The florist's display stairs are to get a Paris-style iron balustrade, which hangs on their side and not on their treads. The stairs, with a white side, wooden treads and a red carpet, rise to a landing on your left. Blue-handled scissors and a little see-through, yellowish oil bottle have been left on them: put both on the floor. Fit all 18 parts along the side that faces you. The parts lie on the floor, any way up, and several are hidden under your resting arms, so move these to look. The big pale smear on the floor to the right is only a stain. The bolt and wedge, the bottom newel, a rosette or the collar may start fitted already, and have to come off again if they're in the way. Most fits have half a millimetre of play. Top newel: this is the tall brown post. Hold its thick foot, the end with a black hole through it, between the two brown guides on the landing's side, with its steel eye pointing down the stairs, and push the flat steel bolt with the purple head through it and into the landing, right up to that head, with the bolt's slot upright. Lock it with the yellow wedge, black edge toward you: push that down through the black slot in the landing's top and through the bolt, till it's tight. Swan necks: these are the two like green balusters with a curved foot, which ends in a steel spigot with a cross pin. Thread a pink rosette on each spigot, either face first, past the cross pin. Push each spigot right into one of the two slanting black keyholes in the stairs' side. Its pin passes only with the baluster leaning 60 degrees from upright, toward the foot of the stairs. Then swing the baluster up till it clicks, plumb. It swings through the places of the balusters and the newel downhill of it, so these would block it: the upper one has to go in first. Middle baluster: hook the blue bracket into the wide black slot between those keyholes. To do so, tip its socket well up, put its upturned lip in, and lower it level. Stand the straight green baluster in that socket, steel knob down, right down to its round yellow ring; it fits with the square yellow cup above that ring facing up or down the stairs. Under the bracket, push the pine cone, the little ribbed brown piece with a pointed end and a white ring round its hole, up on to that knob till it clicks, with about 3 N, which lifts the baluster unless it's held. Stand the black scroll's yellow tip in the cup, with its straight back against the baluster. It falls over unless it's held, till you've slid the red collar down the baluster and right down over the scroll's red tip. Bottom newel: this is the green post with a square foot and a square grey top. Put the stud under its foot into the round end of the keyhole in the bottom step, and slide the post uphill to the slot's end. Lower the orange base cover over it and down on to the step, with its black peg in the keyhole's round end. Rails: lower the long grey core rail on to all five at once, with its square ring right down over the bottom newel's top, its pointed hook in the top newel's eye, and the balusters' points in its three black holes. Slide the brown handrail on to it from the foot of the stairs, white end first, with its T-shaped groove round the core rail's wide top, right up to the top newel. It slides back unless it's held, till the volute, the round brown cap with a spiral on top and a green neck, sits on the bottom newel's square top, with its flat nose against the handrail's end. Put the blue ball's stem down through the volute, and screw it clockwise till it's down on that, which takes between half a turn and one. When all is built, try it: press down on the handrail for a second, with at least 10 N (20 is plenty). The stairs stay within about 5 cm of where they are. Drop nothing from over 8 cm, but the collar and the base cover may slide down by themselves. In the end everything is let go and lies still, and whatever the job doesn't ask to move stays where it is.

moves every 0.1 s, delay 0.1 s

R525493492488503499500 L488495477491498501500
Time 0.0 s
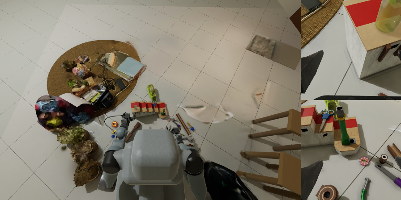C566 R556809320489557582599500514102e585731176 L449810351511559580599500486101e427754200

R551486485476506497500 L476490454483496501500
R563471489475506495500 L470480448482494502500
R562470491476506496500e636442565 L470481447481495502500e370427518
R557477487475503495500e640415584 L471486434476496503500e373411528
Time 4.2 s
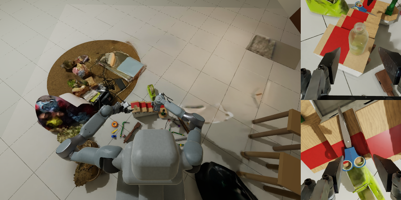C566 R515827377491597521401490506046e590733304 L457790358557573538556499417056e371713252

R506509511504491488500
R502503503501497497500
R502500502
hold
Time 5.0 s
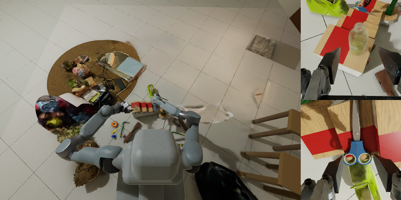C566 R517829380499597524400499498042e585733307 L458791359558573537555500416056e372715253

R500516501500501500492 L517521511500504499500
R500517499 L514521510
R500514502e495496505 L511514507
R501514502e495495506 L506509504
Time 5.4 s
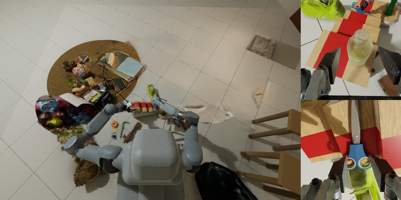C566 R516835380498597525400499499035e583733307 L464798362560572535551499414056e376722258

R501511504 L502504503
R501511504 L501502501
R500512503
R501512501 Le498494503
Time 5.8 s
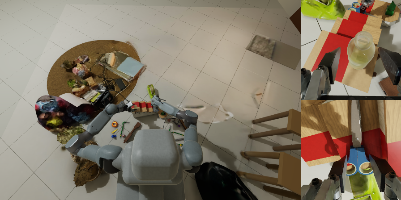C566 R517839382499597525400499499035e581733309 L465799363560572535552499414056e377723259

R501508500 Le498494503
R500503500
hold
hold
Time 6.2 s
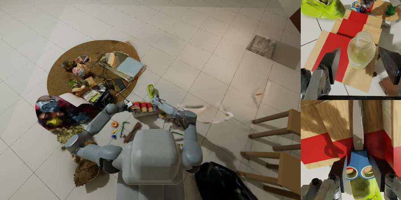C566 R517841382499597525400499499035e580733309 L465799363560572535551500414056e377722259

hold
hold
hold
hold
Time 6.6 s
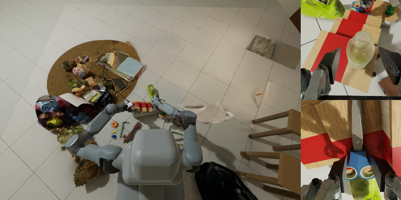C566 R517841382499597524400499499035e579733309 L465800363560572535552499414056e377722260

R500501499500500500465 L500500500500500500460
R500501499500500500465 L500500500500500500460
R500501499500500500474 L500500500500500500460
R500500499500500500474 L500500500500500500465
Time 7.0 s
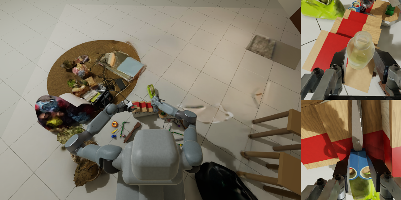C566 R517841382499597524400499499027e580733309 L465800363560572535552499414035e377722259

R500500499500500500474 L500500500500500500465
L500500500500500500465
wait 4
R504480503501502503490 L495483499
R506460506501503505490 L489465499500499500490
R515451523504511517490 L467474498502495500490
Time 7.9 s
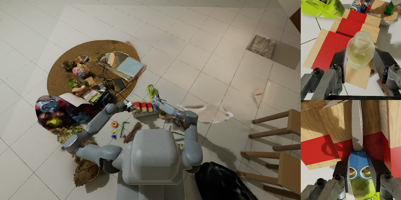C566 R519835381497597524400497501027e587732306 L462794362559573535552498415035e374718257

R520453534506517528490 L449495493502493499490
R542463535506518529490 L452531488500494500490
R544468532506516528490 L465550493500495501490
R553491516504503514490 L475563492499496500490
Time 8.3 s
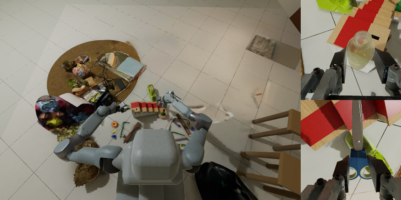C566 R531820394465586537413456522027e605727298 L445800361557571543559501419035e371713251

R560512503503491500490 L478565493499497500490
R562529493501484491490 L478566493498497500490
R562534490501482487490 L478564494499497500490
R560534490501481486490 L478563495499497501490
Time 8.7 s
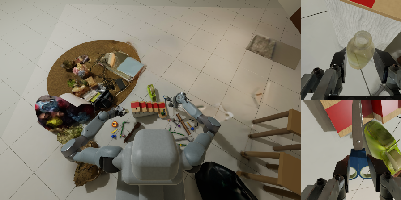C566 R554829392464588532407462500027e614723294 L437825359556570545562501421035e376723251

R561535489501481485490e503482511 L478563494498496501490e522535502
R562534490501481485490e500482513 L483548495499497500490e519529501
R564534490501481485490 L487534497
R563534490501481486490 L492526500
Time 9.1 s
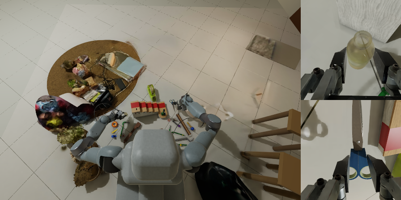C566 R579844386475594524406483471027e615718297 L431845358554570546564501423035e383734253

R559534490501480486490 L498526500
R548527493501485488490 L500519499
R536520496501490491490 L499511499
R517522499500495496490 L499504501
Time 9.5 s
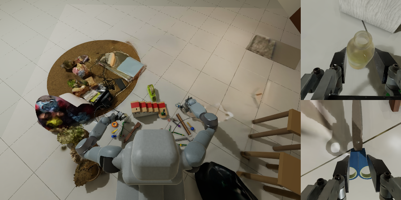C566 R597854382485597520413497451027e612719299 L430852358554570546565501424035e386738254

R507526500 L501502500
R503519502 L501502498
R505510502 L501502498
R505503502 L501502498
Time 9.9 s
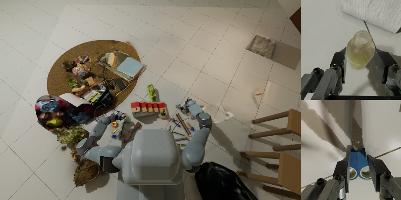C566 R600862383486597520414498449027e605724301 L430852358554570547565501424035e387738255

R501503499 L501502498
R500503498 L501502498
R500503498 L501502498
R500503497 L501502498
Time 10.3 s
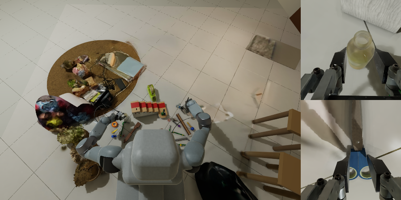C566 R600862383487597520414499449027e605725301 L430852358554570546565501424035e387738255

R500503497 L501502498
R500503497 L501502498
R500503497 L501502498
R500503497 L501502498
R500503497 L501502498
R500503497 L501502498
R500502497 L501502498
R500502497 L501502498
R500503497500499499517 L501502498499500500517
R500503497500499499517 L501502498499500500517
R500502497500500500514 L501502498500500500515
R500498502500500500505 L500499501501500500505
R501498504
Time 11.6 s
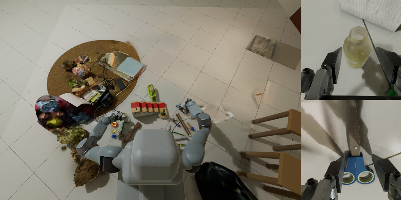C566 R600864381487597520414499449042e605725301 L430853357554571546565500424051e387738255

R500498503 L499498502
R498499501 L500498502
R500488499 L493490497
R504477497 L487482492
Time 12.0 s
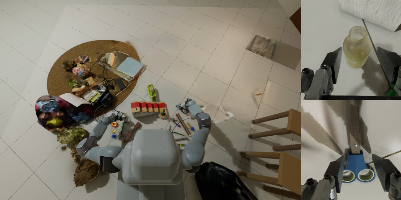C566 R600862381487597519414499448043e607723300 L430851357554570546564501424051e385737254

R504471497501501501500 L483479488
R498471496 L487480488
R495483497 L493488493
R494494501 L499496497
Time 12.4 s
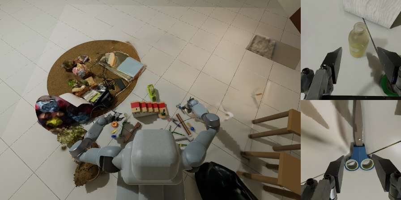C566 R603852380487597521414500449043e615716297 L423844354553571546565501424051e380731250

R495500500 L502500499
R498500500
R498500500
R498500500
R498500500
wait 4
R497500474502496501500
R494499449504491503500
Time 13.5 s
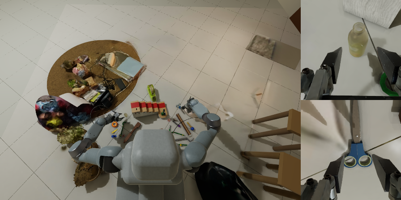C566 R601851379486597522414499448043e618715295 L424844353554571546565501424051e380730250

R495501431503489503500
R490501432503489504500
R487500434503489504500
R492500433503490503500
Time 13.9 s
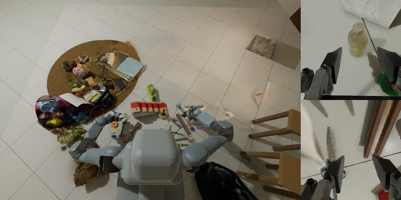C566 R599851353478594526424500435043e632708279 L424844353554571546565501424051e380730250

R491500433503490504500
R492501432503490504500
R494501442502491503500
R496500450501493502500
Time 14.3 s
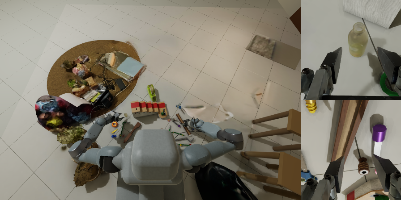C566 R595851328470592527434500425043e638703267 L424844353554571546565501424051e380730250

R498499475501497501500e505497485
R501501489e502500492
hold
hold
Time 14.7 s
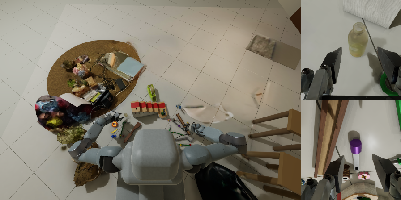C566 R594851322468591526436500423043e640702263 L424844353554571546565501424051e380730250

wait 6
R496512504
R492524508499499501500
R489529509
R493528509
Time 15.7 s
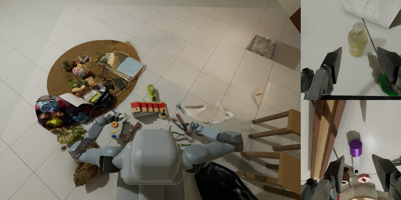C566 R591857325467591526437499422043e637707267 L424844353554571546565501424051e380730250

R496520506
R497513504
R501506503
R499503502
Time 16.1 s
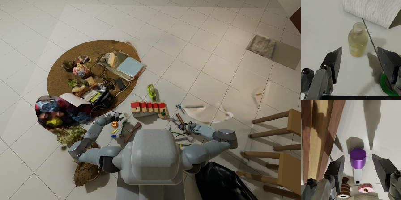C566 R590863326467591525437499422043e634712270 L424844353554571546565501424051e380730250

hold
hold
hold
R499500501500501500460
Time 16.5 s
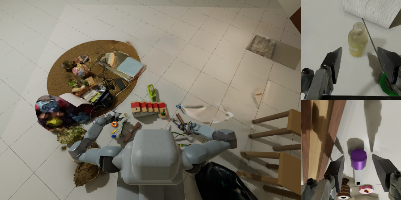C566 R590863326467591525437499422043e634712270 L424844353554571546565501424051e380730250

R500500501500501500460
R499500500500500500469
R499500499500500500479
R499500499500500500479
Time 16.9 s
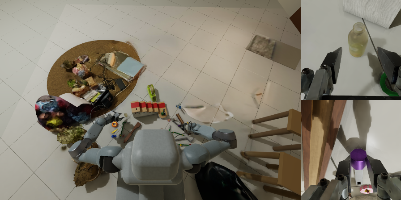C566 R590863326467591526436499423022e634711270 L424844353554571546565501424051e379728249

R499500499500500500479
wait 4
R497482499499499501490 L511487479506511509484
R493463499 L522474459511523517484
R471459498499495507490 L536466447512529519489
R446466493497490512490 L541465447513529518500
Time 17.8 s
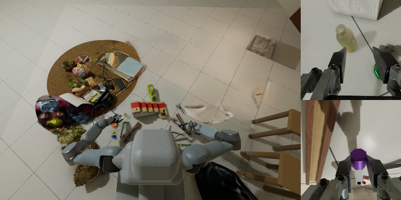C566 R586853325463590523439495421022e637707268 L428836342548576543541524412036e373717245

R438470490496489513490 L546465449514528516500
R441471492496490512490 L550466451515527515500
R440471491496489512490 L559468459517526511500
R440471491496489513490 L566470466518524506500
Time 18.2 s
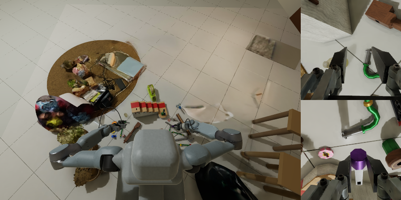C566 R560842319445583509455480413022e636705270 L446822325546577544496551414036e367703242

R441471491496489513490e494510507 L568474474519522502500
R441471491496490513490e493513508 L567476478520521501500
R441471491496490513490 L567478481520520500500
R441472489495489512490 L567477481519520499500
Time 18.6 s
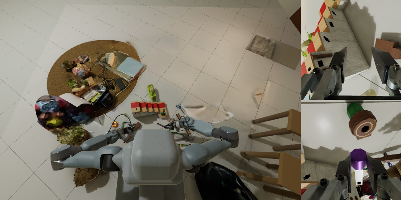C566 R539832315432573496471468410022e634708274 L470812318557566549472572436036e368705240

R442471491496489512490 L557481484517517500500e509526493
R442471492496490513490 L548483488514514500500e510525493
R455478494497492510490 L525491493507507499500
R469485497498494506490 L507496498
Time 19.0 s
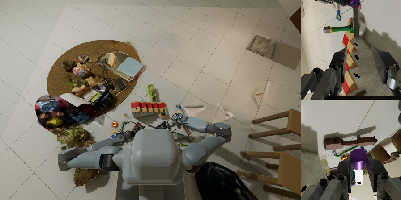C566 R515821310422560481491459409022e628714281 L491805312568555549460583462036e371715239

R486492501499498503490
R496497503e499504498
R501499503e501503496
R502500502
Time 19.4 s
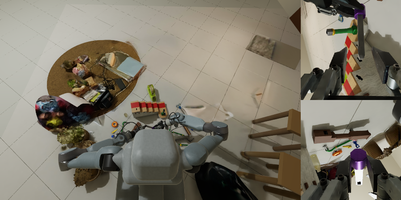C566 R509818309421556477496457410022e626716284 L492804312569554549460584463036e372716238

R502500501
R502500501
hold
hold
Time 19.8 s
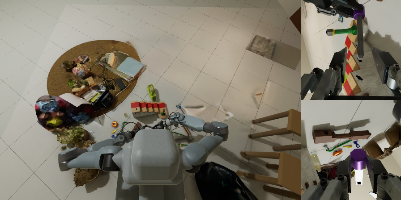C566 R509818310421556477496457410022e626716283 L492804311569554548460584463036e372717238

hold
L507507503500501500487
L513513507501501500487
L515514511501500500491
L514514510
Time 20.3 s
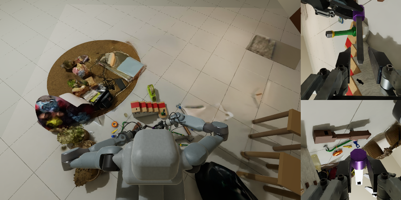C566 R509818310420556477496458410022e626716283 L496808314569554548460584464024e374721239

L511509508
L508506505
L504503503
L502501501
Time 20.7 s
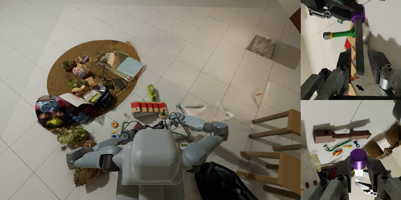C566 R509818310420556477496458410022e626716283 L499811316569554548460584464023e377727239

hold
hold
L501500500500500499476
L501500499500500499476
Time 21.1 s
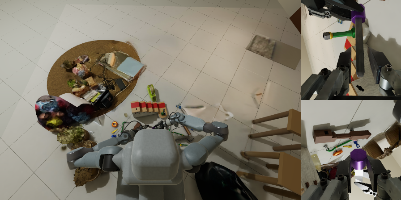C566 R509818310420556477496458410022e626716283 L499811316569553548460584464013e378727239

L500501499500500500487
L500500499500500500491
L500500500500500500491
L500500500500500500491
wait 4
R500500500500500500514
R500500500500500500513
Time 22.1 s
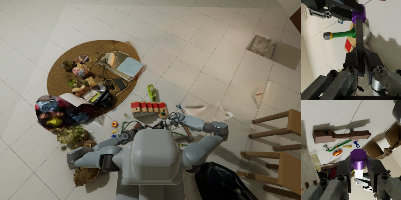C566 R509818310420556477496458410023e626716283 L499811316569553548460584464010e378727239

R500500500500500500511
hold
hold
hold
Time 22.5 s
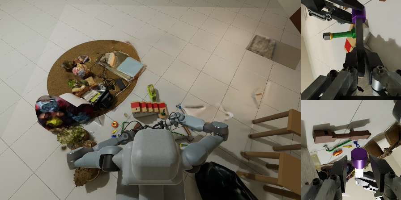C566 R509818310420556477496458410034e627715283 L499811316569553548460584464010e378727239

hold
R509494503
R518487505
R522484508
R520484507
R511490504
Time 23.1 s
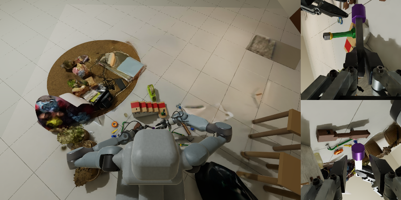C566 R517814312421556477496457410034e629712281 L499811316569553548460584464010e378727239

R503496501
R498498498
hold
hold
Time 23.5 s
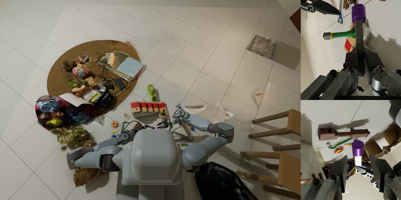C566 R519812312420556477496458410034e630711279 L499811316569553548460584464010e378728241

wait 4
R499501496488509503500 L502500519501512496491
R498502492476519507500 L504499539502523492491
R502509489472522507500 L495501549505524493491
R503509489472522506500 L496504535505524493491
R503507491476519506500 L497508503503524493491
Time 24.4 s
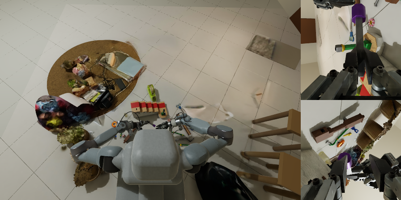C566 R517811309410540484481430432034e631714276 L503809326587542524462590480010e381731251

R502507491479516505500 L498508481502523493491
R502505495488508502500 L499509476501518495491
R502504498497502500500 L500506485501512496491e504495527
R501502502 L500503493500506498491e500492520
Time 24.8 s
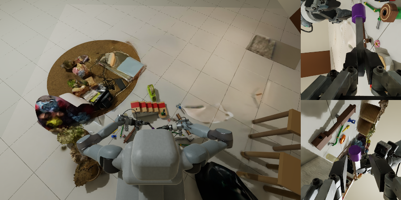C566 R517813306405532492475414454034e631717272 L504810319595531496469595496010e386735262

L498504497
L499502499
L499501499
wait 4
R490503499
R481506498500498500500
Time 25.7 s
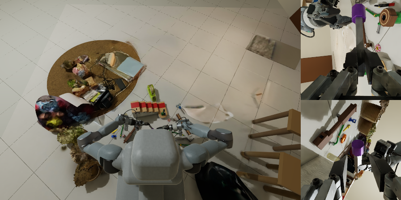C566 R517813307406532492475415454034e631718272 L503811318595532494468595496010e386734265

R477506497
R480507498
R486506498
R490504498
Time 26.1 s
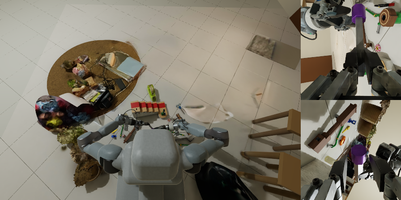C566 R508816306406532491476415454034e627722275 L503811318595532494468595496010e386734265

R496502500
hold
hold
hold
